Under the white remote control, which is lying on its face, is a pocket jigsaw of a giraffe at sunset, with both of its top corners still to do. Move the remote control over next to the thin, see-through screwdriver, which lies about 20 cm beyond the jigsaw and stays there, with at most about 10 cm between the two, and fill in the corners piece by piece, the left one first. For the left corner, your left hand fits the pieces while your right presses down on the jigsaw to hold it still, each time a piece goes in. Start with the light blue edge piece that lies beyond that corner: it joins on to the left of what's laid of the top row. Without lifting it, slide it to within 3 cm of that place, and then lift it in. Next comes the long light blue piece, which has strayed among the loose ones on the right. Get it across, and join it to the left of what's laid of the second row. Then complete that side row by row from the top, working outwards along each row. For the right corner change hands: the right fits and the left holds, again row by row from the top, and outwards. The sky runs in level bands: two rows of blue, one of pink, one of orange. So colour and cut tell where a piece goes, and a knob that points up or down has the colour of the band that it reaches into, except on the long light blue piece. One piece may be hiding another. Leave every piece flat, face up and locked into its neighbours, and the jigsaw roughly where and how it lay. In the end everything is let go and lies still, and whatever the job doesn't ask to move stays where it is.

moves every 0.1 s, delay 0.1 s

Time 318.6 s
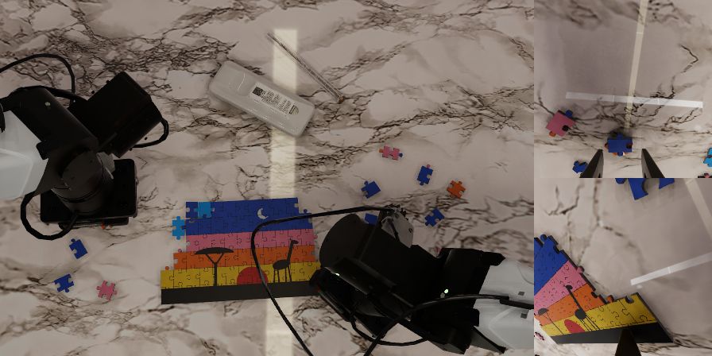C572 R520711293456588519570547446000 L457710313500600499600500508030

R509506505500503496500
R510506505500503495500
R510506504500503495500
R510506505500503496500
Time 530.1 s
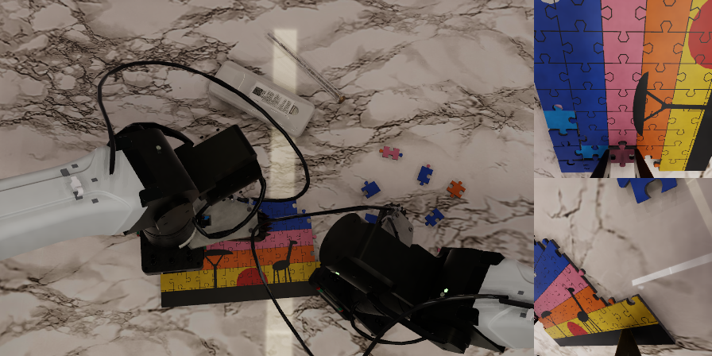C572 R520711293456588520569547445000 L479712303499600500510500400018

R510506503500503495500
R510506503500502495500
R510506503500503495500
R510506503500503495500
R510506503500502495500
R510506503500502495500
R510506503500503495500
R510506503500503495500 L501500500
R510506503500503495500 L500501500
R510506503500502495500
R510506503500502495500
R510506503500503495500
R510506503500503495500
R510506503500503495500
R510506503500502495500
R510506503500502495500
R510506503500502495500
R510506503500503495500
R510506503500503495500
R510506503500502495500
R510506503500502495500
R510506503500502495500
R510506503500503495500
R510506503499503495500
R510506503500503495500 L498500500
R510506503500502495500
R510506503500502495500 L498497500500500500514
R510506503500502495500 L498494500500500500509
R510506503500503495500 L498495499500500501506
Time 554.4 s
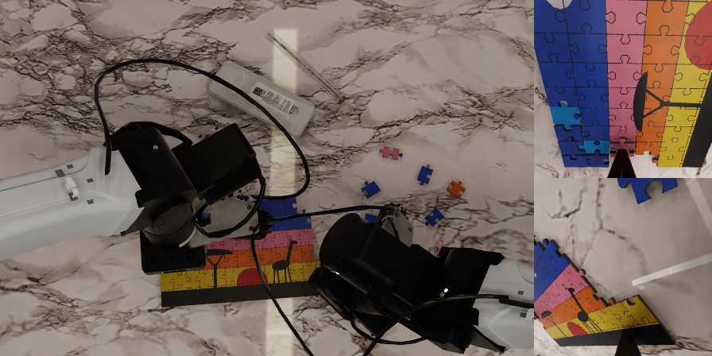C572 R520711293456588520569547445000 L479711304501600500510500401000

R510506502500502495500 L498503499
R510506502500502495500 L498503499
R510506502499502495500 L498503499
R510506502499502495500 L498502499
R510507502500502495500
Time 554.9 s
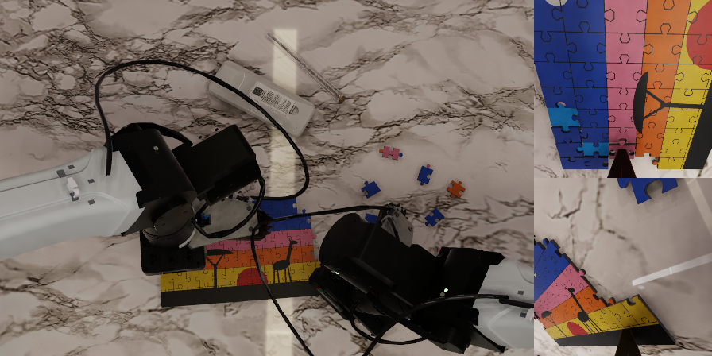C572 R520711293456588520569547445000 L479711303500600500510500401000

R510506502500502495500 L498501499
R510506503499502495500
R510506502499502495500
R510506502500502495500
R510506502500502495500
R510506502500502495500
R510506502499502495500 L498501500500502500500
R510506502499502495500 L496501500500504500500
R510506502500502495500 L496501501500504500500
R510506502500502495500 L495501501500503501500
R510506502499502495500 L497501501
R510506502499502495500 L497501500
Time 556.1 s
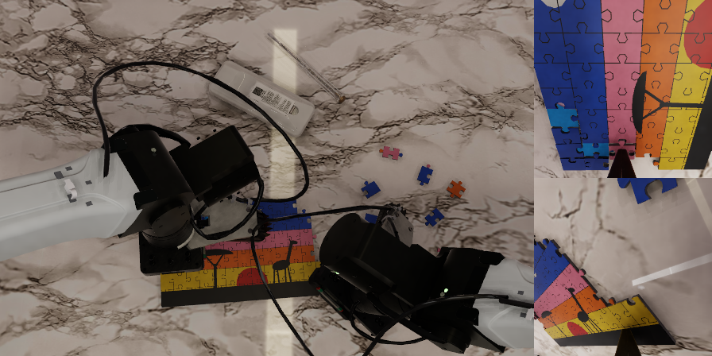C572 R520711293456588520569547445000 L479711303501600501509501400000

R510506502500502495500 L497501500
R510507502499502495500 L497501501
R510507502499502495500 L496501501
R510506502499502495500 L496501501
R510506502500502495500 L497501501
R510506502500502495500 L497501500
R510506502499502495500 L497501500
R510506503499502495500 L497501500
R510506502499502495500 L497501501
R510506502500502495500 L496501501
R510506502499502495500 L497501501
R510507502499502495500 L497501500
R510506502500502495500 L497501500
R510506502500502495500 L497501500
R510507502499502495500 L497501500
R510506502499502495500 L497501499
R510506502500502495500 L496501499500500501500
R510506502500502495500 L496501499
R510506502499502495500 L495501499
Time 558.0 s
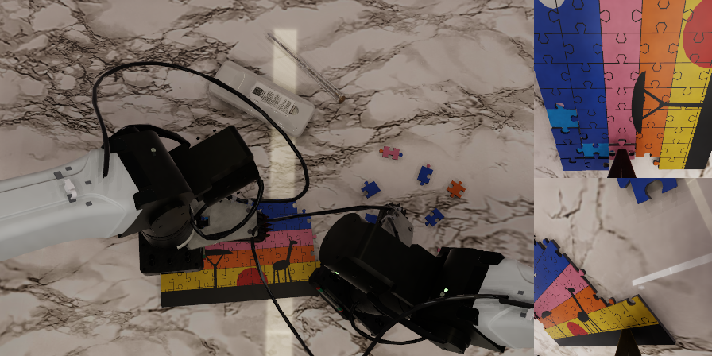C572 R520711293456588520569547445000 L479711303502600501508501400000

R510506502499502495500 L495501499
R510506502500502495500 L495501499
R510506502500502495500 L495501499
R510506502500502495500 L495501499
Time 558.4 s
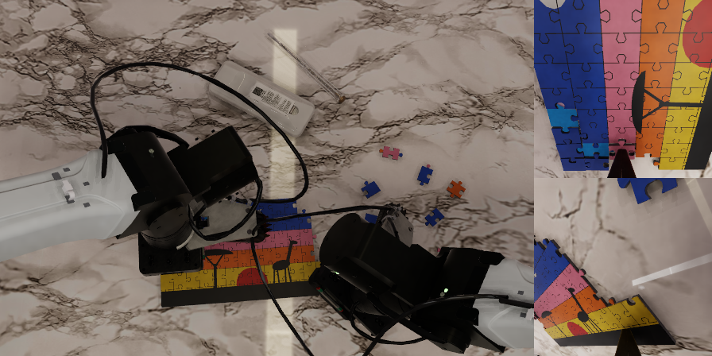C572 R520711293456588520569547445000 L479711303502600501508501400000

R510506502499502495500 L495501499
R510506502499502495500 L495501499
R510506502499502495500 L495501499
R510506502500502495500 L495501499
R510506502500502495500 L495501499
R510506502499502495500 L495501499
R510507502499502495500 L495501499
R510506502499502495500 L495501499
R510506502499502495500 L495501499
R510506502499502495500 L495501499
R510506502500502495500 L495501499
R510506502500502495500 L495501499
R510506502499502495500 L495501499
R510506503499502495500 L495501499
R510506502500502495500 L496501499
R510506502500502495500 L495501499
R510506502499502495500 L494501498
R510506502499502495500 L494501499
R510506502499502495500 L494501498
R510506502500502495500 L495501499
R510506502500502495500 L495501498
R510506502499502495500 L494501499
R510506502499502495500 L494501499
R510506502499502495500 L494501499
R510506502499502495500 L495501498
R510507502499502495500 L495501498
R510506502500502495500 L495501498
R510506502500502495500 L494501499
R510507502499502495500 L494501499
R510506502499502495500 L494501499
R510506502500502495500 L495501498
R510506502499502495500 L495501498
R510506502499502495500 L495501498
R510506502499502495500 L494501499
R510506502500502495500 L498500499
R510506502500502495500 L501500500
R510506502499502495500 L501497500
R510506502499502495500 L500494501
R510506502500502495500 L500494501
R510507502499502495500 L500494501
R510506502499502495500 L500483501
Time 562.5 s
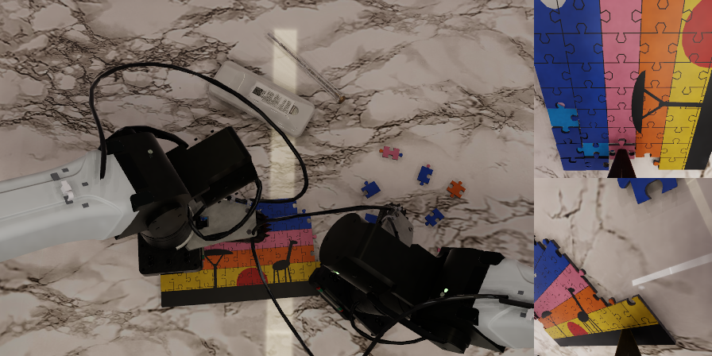C572 R520711293456588520569547445000 L479711303502600502508501400000

R510506502500502495500 L500472501
R510506502500502495500 L502463502
R510506502499502495500 L504459504
R510507502499502495500 L503464503
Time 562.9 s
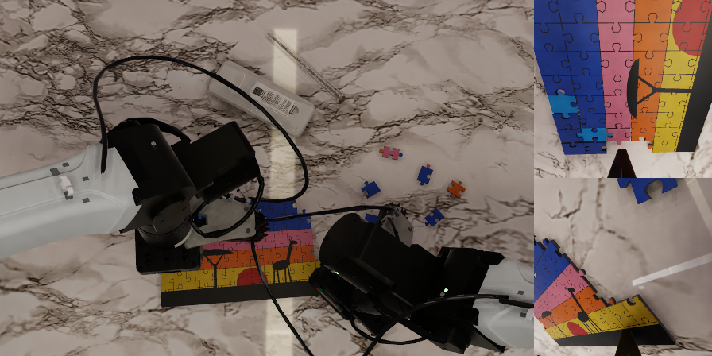C572 R520711293456588520569547445000 L478707303498600499508499400000

R510506502499502495500 L503468503502500497500
R510506502499502495500 L504476504503500496500
R510506502500502495500 L507480506503500495500
R510506502499502495500 L509483507504500494500
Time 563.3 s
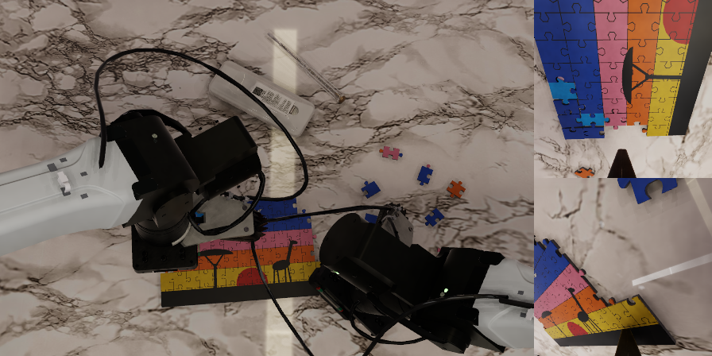C572 R520711293456588520569547445000 L476705302495600497508497400000

R510506502499502495500 L510486507504500494500
R510506502499502495500 L510489507504500494500
R510507502499502495500 L510492508504500494500
R510506502500502495500 L510492508504500494500
R510506502500502495500 L509492507504500494500
R510506502499502495500 L508492506504500495500
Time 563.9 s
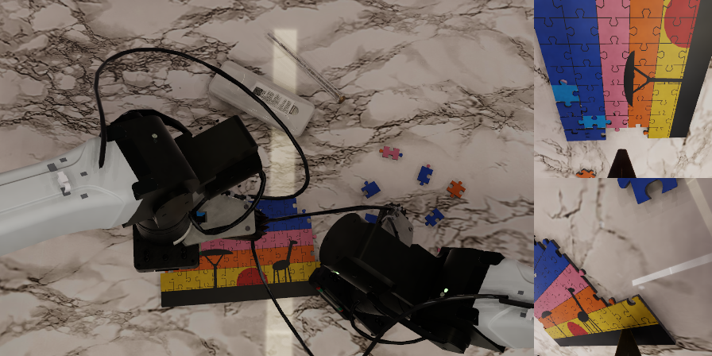C572 R520711293456588520569547445000 L477705302496600498508498400000

R510507502499502495500 L507492505503500495500
R510507502499502495500 L506491505503500496500
R510506502499502495500 L505491505503500496500
R510506502499502495500 L505491504503500496500
